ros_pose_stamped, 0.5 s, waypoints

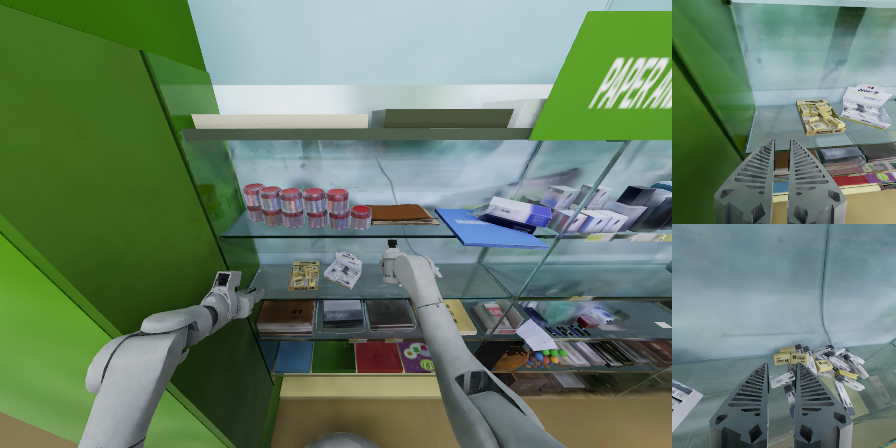R 694 -227 61, 73 -26 -64, -21 -97 16, 48. L 521 302 98, 81 -8 -59, -10 -99 0, 25. Base. Camera 58 25 638, 87 0 -50, -1 -100 0
right_pose: {position: {x: 0.6944, y: -0.2270, z: 0.0613}, orientation: {x: 0.902, y: -0.064, z: 0.410, w: 0.115}}
right_gripper: {position: 0.0483}
left_pose: {position: {x: 0.5213, y: 0.3020, z: 0.0978}, orientation: {x: 0.890, y: -0.046, z: 0.454, w: 0.023}}
left_gripper: {position: 0.0247}
base: {forward: 0.0000, left: 0.0000, turn_left: 0.000}

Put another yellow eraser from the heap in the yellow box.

right_pose: {position: {x: 0.7080, y: -0.2262, z: 0.0577}, orientation: {x: 0.918, y: -0.064, z: 0.377, w: 0.104}}
right_gripper: {position: 0.0496}
left_pose: {position: {x: 0.5211, y: 0.3022, z: 0.0977}, orientation: {x: 0.890, y: -0.046, z: 0.453, w: 0.022}}
left_gripper: {position: 0.0250}
